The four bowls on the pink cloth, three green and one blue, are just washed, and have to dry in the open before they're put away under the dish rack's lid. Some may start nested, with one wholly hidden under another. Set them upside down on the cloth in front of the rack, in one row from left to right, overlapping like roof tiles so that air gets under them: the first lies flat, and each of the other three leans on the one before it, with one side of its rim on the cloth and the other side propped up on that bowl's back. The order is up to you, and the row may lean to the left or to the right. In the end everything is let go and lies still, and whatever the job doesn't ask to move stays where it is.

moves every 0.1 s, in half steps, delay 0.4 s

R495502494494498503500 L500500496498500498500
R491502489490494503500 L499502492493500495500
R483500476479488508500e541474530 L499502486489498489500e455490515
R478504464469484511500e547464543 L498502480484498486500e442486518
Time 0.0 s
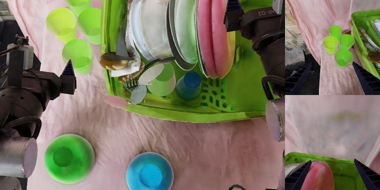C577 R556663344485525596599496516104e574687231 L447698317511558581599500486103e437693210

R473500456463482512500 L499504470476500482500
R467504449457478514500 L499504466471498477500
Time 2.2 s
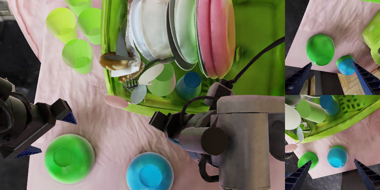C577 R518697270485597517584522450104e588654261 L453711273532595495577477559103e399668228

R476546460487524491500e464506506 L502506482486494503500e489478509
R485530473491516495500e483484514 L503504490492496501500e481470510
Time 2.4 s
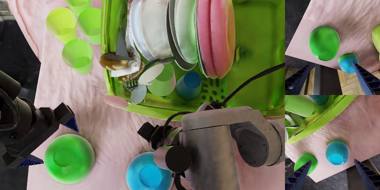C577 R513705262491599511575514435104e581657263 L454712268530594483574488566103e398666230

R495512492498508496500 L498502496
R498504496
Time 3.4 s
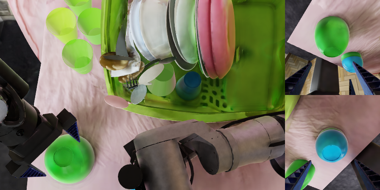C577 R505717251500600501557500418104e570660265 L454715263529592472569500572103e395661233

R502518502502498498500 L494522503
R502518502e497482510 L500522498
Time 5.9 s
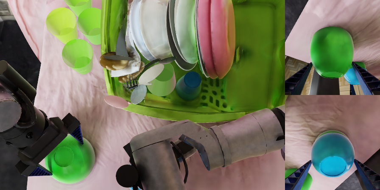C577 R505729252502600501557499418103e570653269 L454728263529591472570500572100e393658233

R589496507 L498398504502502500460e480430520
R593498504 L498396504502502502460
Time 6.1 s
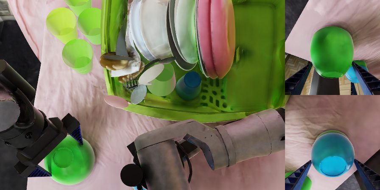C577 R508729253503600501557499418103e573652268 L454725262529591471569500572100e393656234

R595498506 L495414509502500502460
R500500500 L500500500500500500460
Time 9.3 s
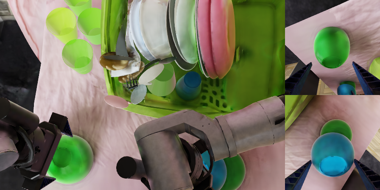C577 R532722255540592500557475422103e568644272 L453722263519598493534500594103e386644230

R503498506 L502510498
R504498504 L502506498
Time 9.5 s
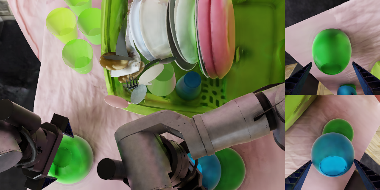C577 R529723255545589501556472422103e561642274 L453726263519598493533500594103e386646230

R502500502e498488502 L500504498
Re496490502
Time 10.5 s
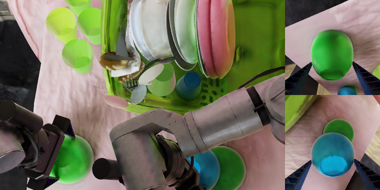C577 R529723256546589501555472422103e557637275 L453729263519598493533500594103e387648229

R498508498 L500500498500498500460
R496514498e482484502 L500500498500500500460
R494516497e476480502 L500500500500500500460
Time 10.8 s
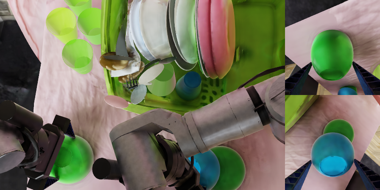C577 R529723256546589501555472422103e557637275 L453729263519598493533500594103e387648229

R496510502 L500500500500500500460
R498510500 L500498500
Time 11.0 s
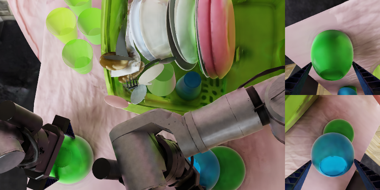C577 R529723256546589501555472422103e557636275 L453729263519598493533500594103e387647229

R498512500
R496514498e486496499 L500496500
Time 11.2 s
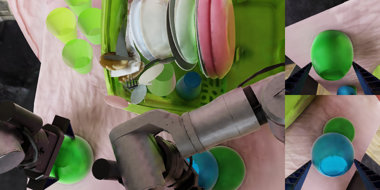C577 R528725255546589501555472422103e555635275 L453729263520598493533500594103e386647229

R498510498e486492499 L500496500
R500508500 L502492502
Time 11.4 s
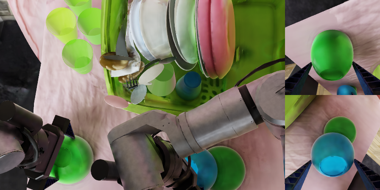C577 R528726256546589501555472421103e554634275 L453729263520598493533500594103e386647229

R500508500 L502490502
R500506500 L502492504
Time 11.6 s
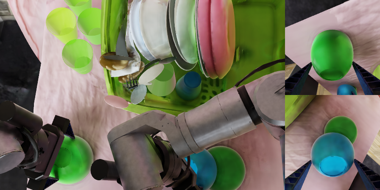C577 R528727255546589501555472421103e553635275 L453729263519598493533500594103e386647229

L500496504
L502496504
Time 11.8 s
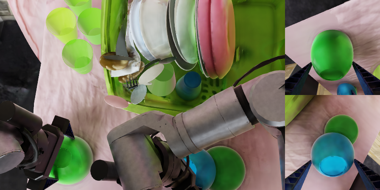C577 R528728255546589501555472422103e552634275 L453729262519598493533501594103e386647229

L502496504
L502498504
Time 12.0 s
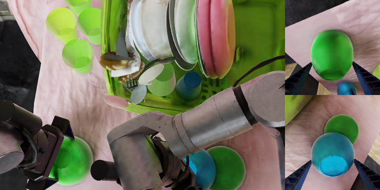C577 R528729255546589501555472421103e552634275 L453728262519598493533501594103e386647229

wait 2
R500500498502498500514 L500496502
R498500498 L500492500
R498498498 L500476500
R498494502 L500462500
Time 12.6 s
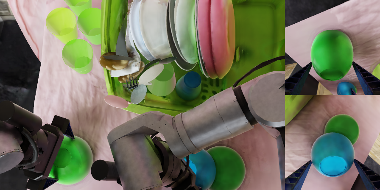C577 R528729255546589501555472422103e552634275 L453728262519598493533500594103e386647229

R488480501500502500500 L498440502
R478466502500504504500 L498426502
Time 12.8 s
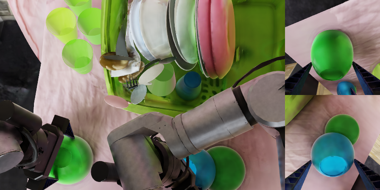C577 R528729255546589502556472422103e552634275 L453727263520598493533500594103e386646229

R464458506501510514500 L497424514
R458456504502518520500 L494430523
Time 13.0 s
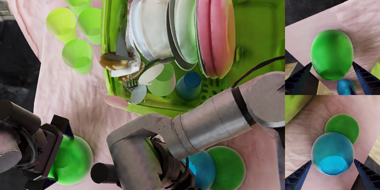C577 R527729255546589502556472422103e552634275 L453724262520598493533500594103e386645230

R454468505503526532500 L489450545
R454480505502532540500 L482470562
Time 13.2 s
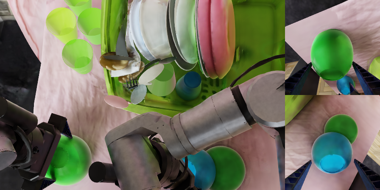C577 R526727255546589501555472421103e552633275 L453718262520598492533501595103e385641230

R456486505500534542500 L480488576
R454488505502536542500 L477496585
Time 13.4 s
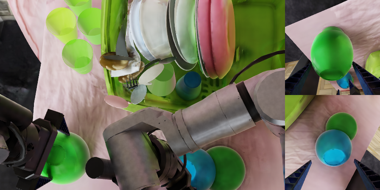C577 R523723256541591499553475419103e554630276 L453710263520598492533501594103e385638231

R456488505503536544500 L478510581
R458488502501534544500 L480520574
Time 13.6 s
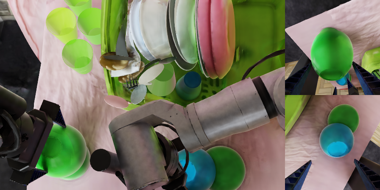C577 R518720256530595496546482413103e559628276 L452706268519598493533500594103e385636234

R458490500500536542500 L482534562
R456490501500536542500 L485544554
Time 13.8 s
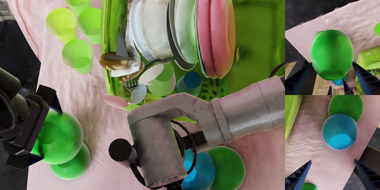C577 R513719257514599494537489408103e568628275 L450704276519598493534500594102e387637237

R462490500500532538500 L488548539
R468490499501528534500e556542462 L489544533
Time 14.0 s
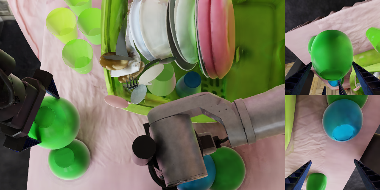C577 R509718258497600495525495403103e577629273 L448705284520598493534500594102e390639241

R478492498500518524500e539536470 L492532523
R485494493498512516500 L497522514
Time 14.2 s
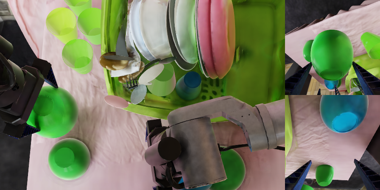C577 R504717259481598497512499401103e585631270 L446709291520598493534500594102e392641244

R492496501501506508500 L499510508
R496498498 L500504502
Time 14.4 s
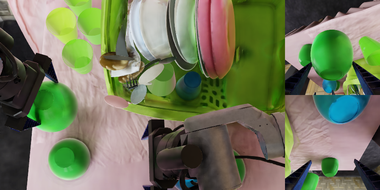C577 R500716260468595501501501400103e591634267 L445714294519598493533500594102e394644245

hold
hold
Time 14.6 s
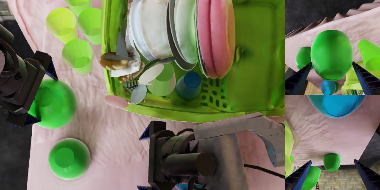C577 R499715260461592502495500400103e595638264 L444716296519598493533500594102e396645246

hold
hold
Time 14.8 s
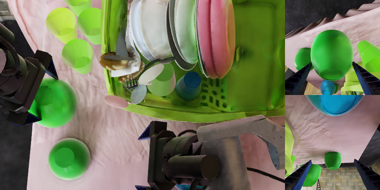C577 R498715260460591503493500400103e596639263 L444717297520598493533500594102e396646247

R486498499
R476500498
R448504501500502500500
R428506503
R404506502500502500500
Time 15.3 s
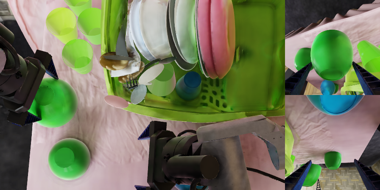C577 R497715259459591503493500400103e595639263 L444717297519598493533500594102e396646247

R392508505502504500500e391550519
R386510506502506500500e388552508
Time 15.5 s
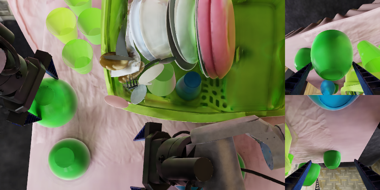C577 R494715259459591503493500400103e591641265 L444717297519598493533500594102e396646247

R390514505498508500500
R407516514500508500500
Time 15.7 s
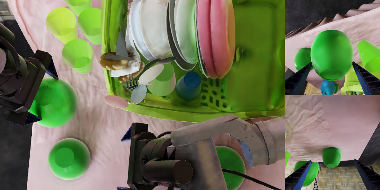C577 R486716259459591503492500400103e583644268 L444717297519598493533500594102e396646247

R422518520502508500500
R450518519500506500500
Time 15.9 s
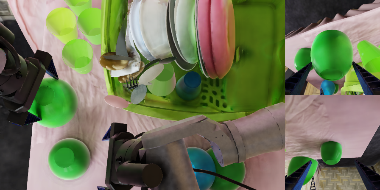C577 R474717259460591504491501400103e571649270 L444717297519598493533500594102e396646247

R469516515500506500500
R489510509
